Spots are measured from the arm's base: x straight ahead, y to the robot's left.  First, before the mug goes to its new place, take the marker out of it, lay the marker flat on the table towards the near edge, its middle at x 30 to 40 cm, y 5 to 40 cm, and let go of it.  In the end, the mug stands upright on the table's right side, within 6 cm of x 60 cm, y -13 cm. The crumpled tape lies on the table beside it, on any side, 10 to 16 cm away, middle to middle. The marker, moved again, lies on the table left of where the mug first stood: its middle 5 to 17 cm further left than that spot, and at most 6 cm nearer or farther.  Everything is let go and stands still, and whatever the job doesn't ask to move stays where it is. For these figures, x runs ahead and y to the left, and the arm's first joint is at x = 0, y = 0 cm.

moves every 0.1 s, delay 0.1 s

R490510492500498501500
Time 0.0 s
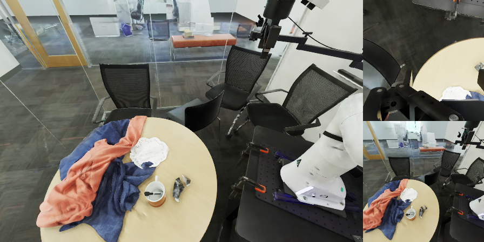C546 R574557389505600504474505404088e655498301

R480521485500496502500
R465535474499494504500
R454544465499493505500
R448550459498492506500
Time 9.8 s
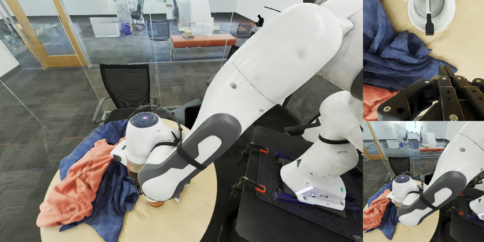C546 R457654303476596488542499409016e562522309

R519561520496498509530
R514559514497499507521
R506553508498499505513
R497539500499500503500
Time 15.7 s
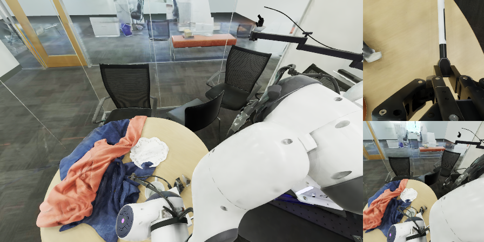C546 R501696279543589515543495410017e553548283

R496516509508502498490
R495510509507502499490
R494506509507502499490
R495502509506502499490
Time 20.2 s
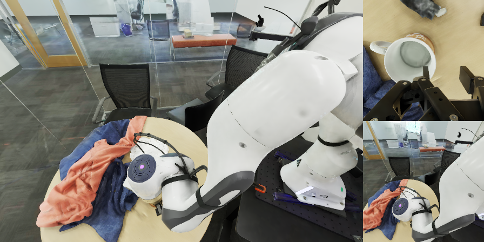C546 R474670298498599511539511409046e561526294

R500497502499497503500
R502497501499497502500
R503497501499497502500
R503497502499497502500
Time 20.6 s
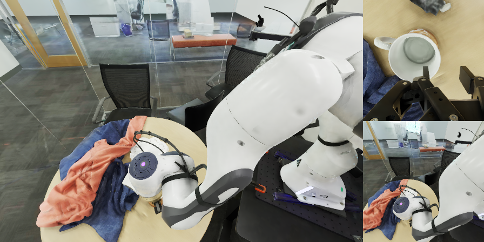C546 R473670298496599511540511409046e561526294

R503497502
R503496501
R502496500
R501497499
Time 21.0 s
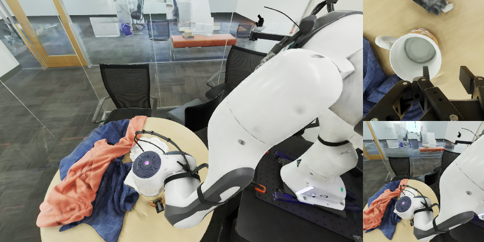C546 R474670299495599510542512410046e561525295

R501498499
hold
hold
hold
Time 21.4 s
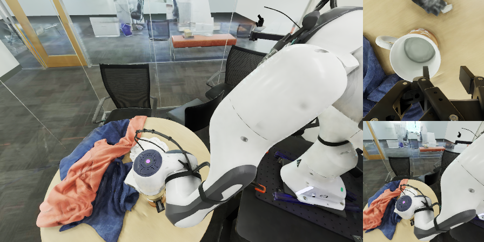C546 R474669298495599510542511410046e562525295

hold
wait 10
R498517502
R497532503
R496542505
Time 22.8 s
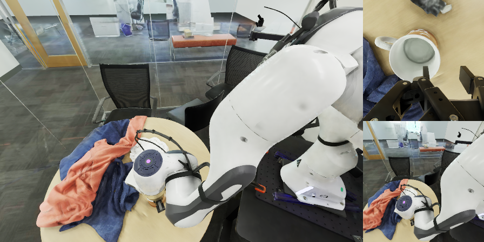C546 R475671299495599509541511410046e561527295

R494546505501501500500
R491540504
R490533503
R489524501
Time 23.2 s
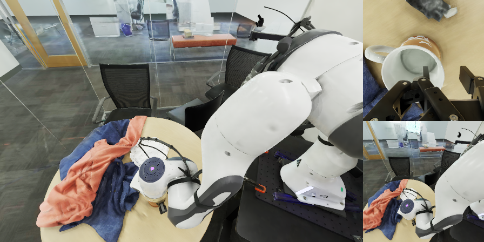C546 R475683300495599510541511410046e556533295

R490518500
R491513500
R492510500
R493507500
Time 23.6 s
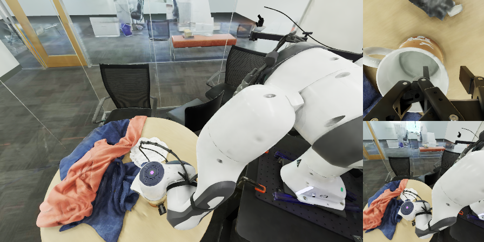C546 R474688301495599510541511410046e554537295

R494505500
R495503499
R495503499
R496502499
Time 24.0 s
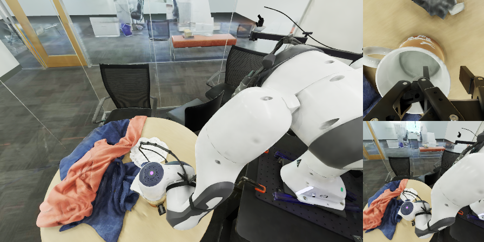C546 R473688301495599510541511410046e554538295

R497502500
hold
hold
hold
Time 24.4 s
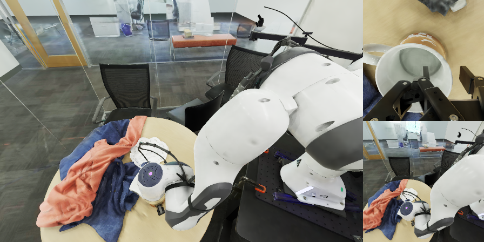C546 R473689301495599510541512410046e553539295

hold
hold
R501499499500500499460
R501499500500501499460
R501499500500501499460
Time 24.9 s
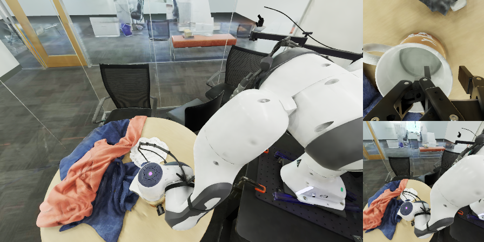C546 R472689300495599510541512410034e553539295

R501499500500500499466
R502499500500500499475
R502499500500500499484
R502499500500500499492
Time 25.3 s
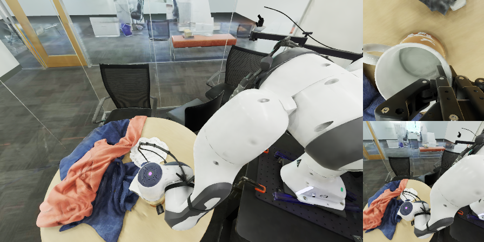C546 R472689300495599510541511409008e553539295

R502500500500500499492
R502500500500500500492
hold
hold
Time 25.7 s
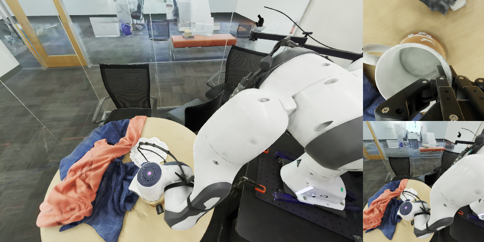C546 R472689301495599510541511409008e553539295

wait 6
R502492500
R502483500
R505470509
R507457518500498500493
R515459541500496500493
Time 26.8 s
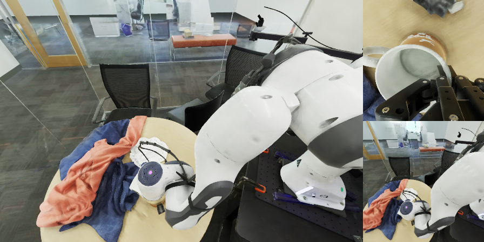C546 R474686301495599510540511409007e555536297

R522465562501494500493
R529475578501492500493
R532483583501491501493
R531486582501490502493
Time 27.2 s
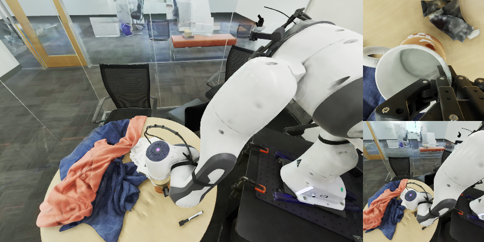C546 R482681321497599510543510410007e557529306

R530487578500490502493
R528486575500489503493
R526485574500489503493
R525485575501489503493
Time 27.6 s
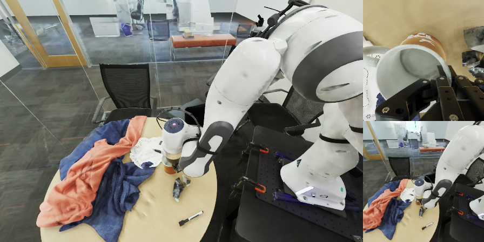C546 R493681345497600509549509413007e560525320

R525485576501489503493
R524485577501489503493
R524486577501490503493
R523486578501490503493
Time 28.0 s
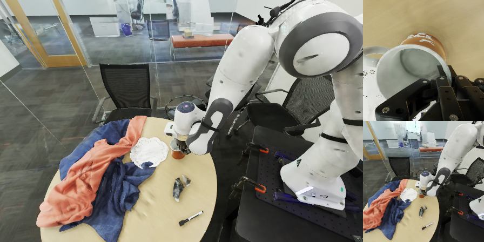C546 R503680368496600508555509417007e565524335

R523487578502490503493
R518494567502490503493
R512502557502491503493
R501511537502493503493
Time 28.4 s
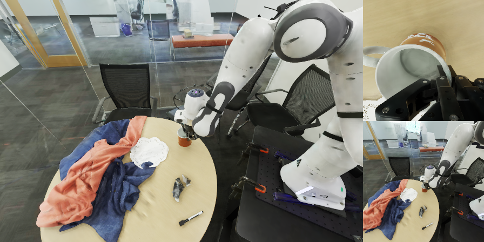C546 R513680388496600507559508420007e570524347

R492519523502495503493
R487521514502495502493
R485520510502496502493
R485515512503496503493
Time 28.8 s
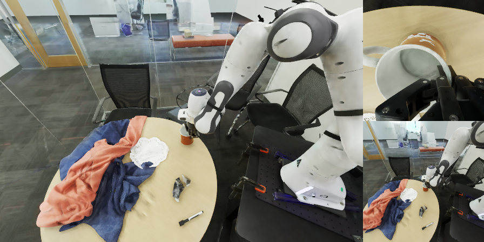C546 R515686390495600506561507421007e570527352

R486511514503496503493
R487505515503496503493
R488502514503496502493
R490502513503497502493
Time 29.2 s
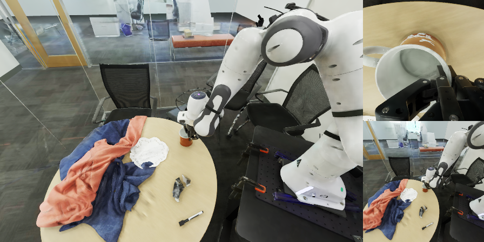C546 R513688390494600506561509421007e569530353

R491502513503497501493
R491502512503497501493
R491502512503497501493
R492502512503497501493
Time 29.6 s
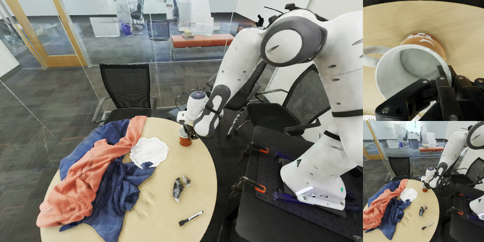C546 R512688391494600507561509422007e569531353

R495501509502498501493
R498501506
R500500502
hold
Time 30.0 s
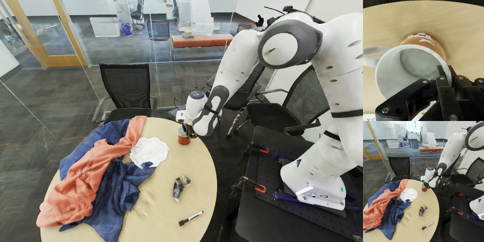C546 R511688394493599509563511423007e568532353

hold
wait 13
R501499499500500500540
R501499499500500500540
R501499499500500500540
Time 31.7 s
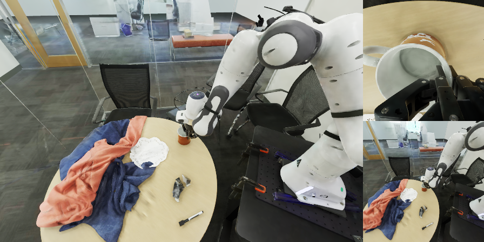C546 R511689394493599509563511423018e568532353

R500498500500500500540
R499498501500500500538
R499498501500500500529
R499498501500500500521
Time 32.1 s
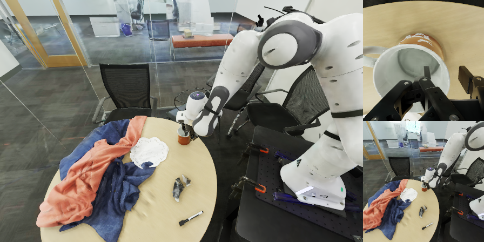C546 R511689393493599508563511423052e568532353

R499498501500500500512
R499498501
hold
hold
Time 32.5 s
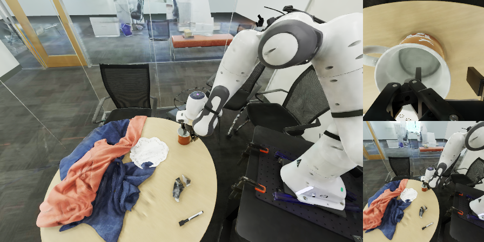C546 R511688394493599509563511423064e568531353

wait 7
R501488499
R502476498
R501453495500496499500
R500435491499491499500
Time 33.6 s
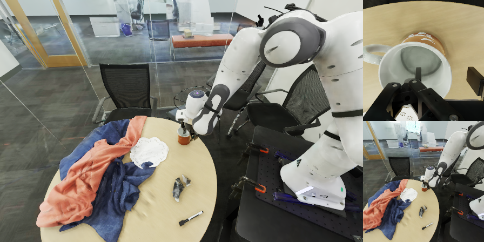C546 R510682394493599509564511424064e571526351

R495445464499485498500
R492462439498481498500
R490486419498479497500
R489504409498478497500
